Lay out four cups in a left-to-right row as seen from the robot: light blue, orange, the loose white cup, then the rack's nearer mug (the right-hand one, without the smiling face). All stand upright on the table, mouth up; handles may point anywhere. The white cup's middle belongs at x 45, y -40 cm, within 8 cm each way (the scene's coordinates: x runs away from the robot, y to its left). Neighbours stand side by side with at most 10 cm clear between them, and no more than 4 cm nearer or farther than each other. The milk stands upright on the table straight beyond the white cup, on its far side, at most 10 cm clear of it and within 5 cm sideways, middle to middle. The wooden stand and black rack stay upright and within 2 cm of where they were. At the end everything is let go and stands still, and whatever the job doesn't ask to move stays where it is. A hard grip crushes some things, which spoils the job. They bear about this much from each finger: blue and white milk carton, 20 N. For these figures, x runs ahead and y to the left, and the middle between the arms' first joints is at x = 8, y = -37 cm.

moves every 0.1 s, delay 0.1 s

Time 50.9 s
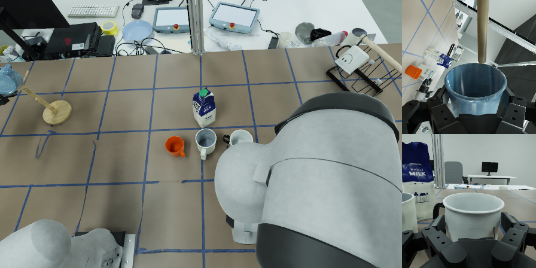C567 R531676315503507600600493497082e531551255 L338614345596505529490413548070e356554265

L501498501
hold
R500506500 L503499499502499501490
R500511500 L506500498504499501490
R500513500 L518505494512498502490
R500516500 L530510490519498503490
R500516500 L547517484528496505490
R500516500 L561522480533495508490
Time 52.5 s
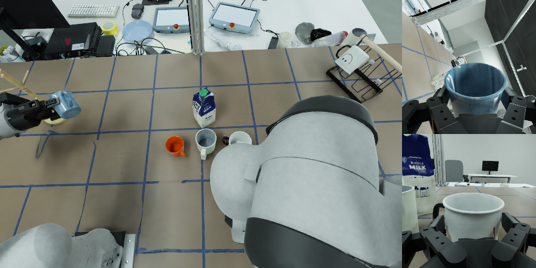C567 R531679315503508600600493497085e529555256 L381629333593498537510405469070e372537257

R501498483 L581536468535496522490
R500495473 L578539469534497523490
R500485462 L572545470534499525490
R501476453 L568548471533501526490
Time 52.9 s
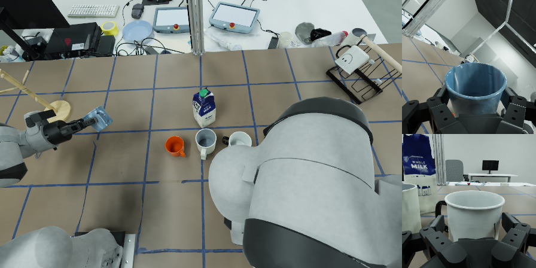C567 R530680313503508600600494497085e529555255 L408641325591502541530429437070e380533256

R503466454 L560554473533504527490
R504457459 L554558475532506527490
R505454470 L543562479530509526490
R507456479 L536567482528510525490
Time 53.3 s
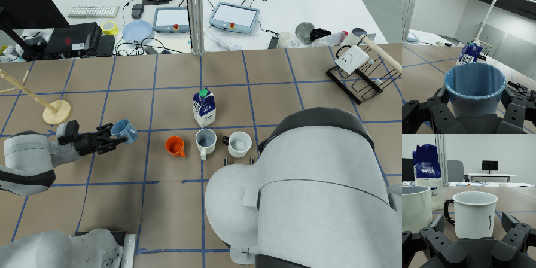C567 R529676301503508600600494497085e529552250 L426655318591513540542462417070e385533259

R508464487 L525566486524510521490
R509473490499502497500 L518564489520510518490
R509482492499502496500 L511556494514508513490
R509488492498502496500 L506549498510506510490
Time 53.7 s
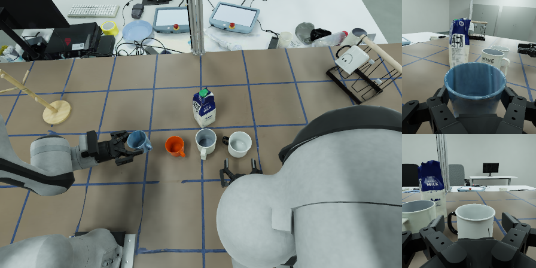C567 R528668299502507600600496498085e534545246 L434670314590523536539490408070e386538267

R509491492498502496500 L503538500507504507490
R509492492498502496500 L502530500505503505490
R508492492498502496500 L501522499503502504490
R508492492498502496500 L501518498503502504490
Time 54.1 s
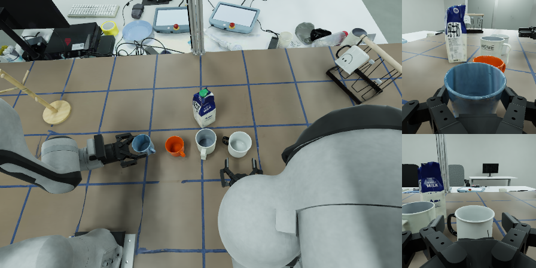C567 R529667299502506600600496498085e534544246 L435677314590525535537496407070e385544273

R505491493498501498500 L502515497503502504490
R503492495 L502514497503502504490
R501493498 L502514497502502503490
R500496500 L502514497502502503490
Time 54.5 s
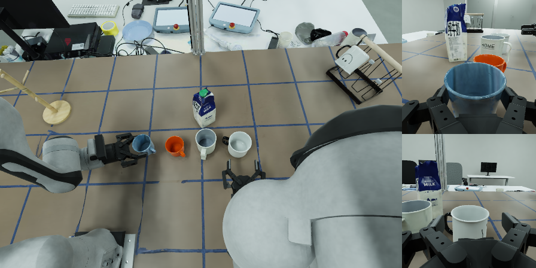C567 R531666297504508600600493496085e536542244 L435678314590525535536497407070e385545274

L502512497502501503490
R500502500 L501510498
R500504500 L500506499
R500504500 L498502500
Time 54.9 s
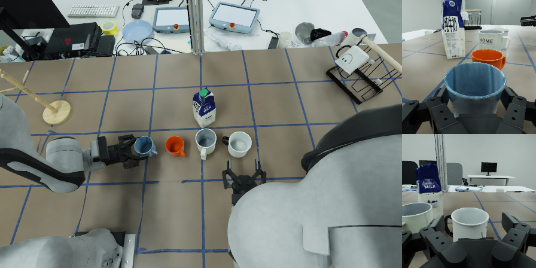C567 R531664296504508600600493497085e538540243 L436682313590526534535500406070e386546276

R500504500 L497499501
R500504500 L497497501
R500504500 L498497500
R500504500 L500496499
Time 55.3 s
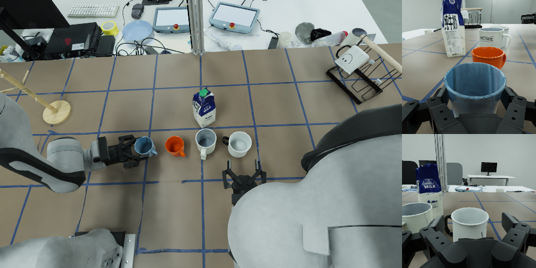C567 R531664296504508600600493497085e538540243 L435683314590527534535500406070e386547277

R500504500 L501496499
R500503500 L501496499
R499502501 L501496499
R498501501 L501496499
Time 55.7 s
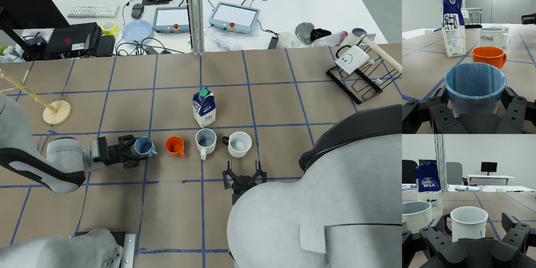C567 R531665296504509600600492497085e538540243 L435683314590527534536500407070e386547277

R498500501 L501496499
L500496499
L500497499
L500497499
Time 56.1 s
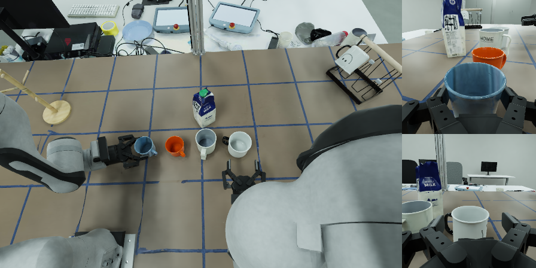C567 R530665296504509600600493497085e537541243 L435682314590527534536500407070e386547277

L500497499
L500498499
L500498499
L500498498
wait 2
